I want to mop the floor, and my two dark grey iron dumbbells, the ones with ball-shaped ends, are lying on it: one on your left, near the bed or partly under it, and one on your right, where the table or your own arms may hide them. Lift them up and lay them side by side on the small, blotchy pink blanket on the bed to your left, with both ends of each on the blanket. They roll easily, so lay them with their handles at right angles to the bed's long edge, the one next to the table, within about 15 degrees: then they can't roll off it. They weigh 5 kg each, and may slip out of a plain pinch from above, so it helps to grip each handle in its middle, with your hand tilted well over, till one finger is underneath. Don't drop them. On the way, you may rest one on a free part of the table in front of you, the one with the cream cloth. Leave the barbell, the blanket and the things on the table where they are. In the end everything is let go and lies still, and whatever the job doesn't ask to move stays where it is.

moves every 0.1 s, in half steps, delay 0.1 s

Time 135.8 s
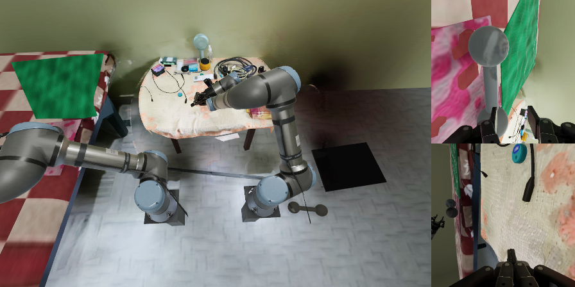C561 R461733446416547474545588513000 L249700370522545587499411546045

R500508500
R500508500
R500510502
R500510502
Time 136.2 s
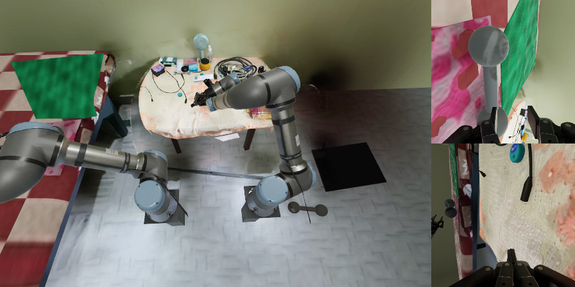C561 R461733446416547474546588513000 L249700370522545587499411546045

R502510502
R502510500
R502508500
R502506500
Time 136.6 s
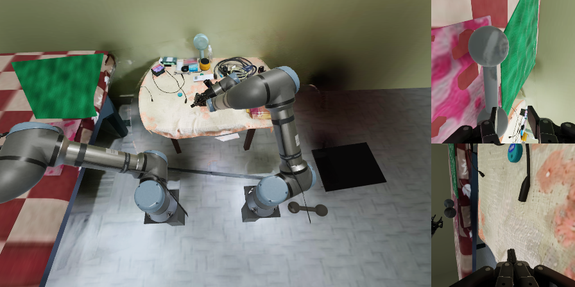C561 R461735446416547474546588513000 L249700370522545587499411546045

R502504500
hold
hold
R500500500
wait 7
R509488495500500500530
R520476489500502500530
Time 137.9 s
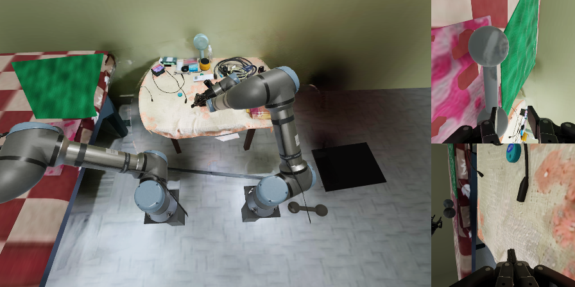C561 R461735446416547474546588513000 L249700370522545587499411546045

R545456473500506500540
R568440459500508502540
R602430434500514502540
R630422414500518502540
